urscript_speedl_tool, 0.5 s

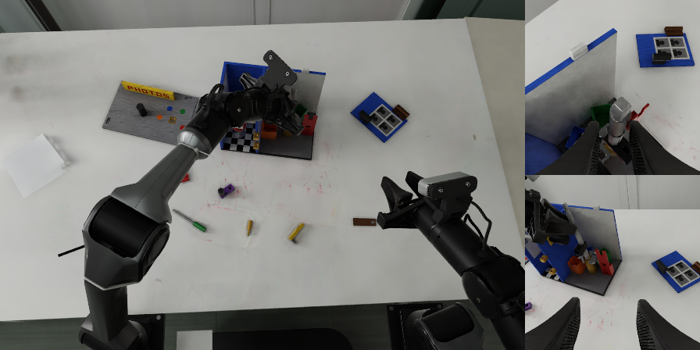R 240 682 239, -33 49 81, 94 19 27, 42. L 60 776 452, 54 69 48, 66 1 -75, 22. Camera 957, 1 94 35, 100 -1 0

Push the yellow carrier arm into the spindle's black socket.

speedl(in_tool([-0.065, -0.041, 0.081, 0.01, -0.40, 0.50]), a=5) # right
rq_move(171) # right
speedl(in_tool([0.005, -0.013, -0.103, 0.11, 0.04, -0.04]), a=5) # left
rq_move(202) # left
